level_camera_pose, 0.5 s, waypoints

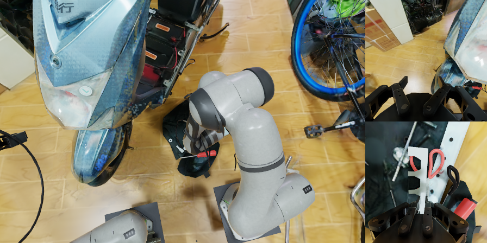R 87 1183 301, 5 100 -8, 67 -9 -74, 17. L -499 611 150, -11 87 47, 97 0 23, 88. Camera 1212, 0 95 31, 100 0 0
R522796325505600492567491426017 L375653288489587547597500523088

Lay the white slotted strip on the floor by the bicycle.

R522790326505600493567491426000 L380654283489587547597500523048
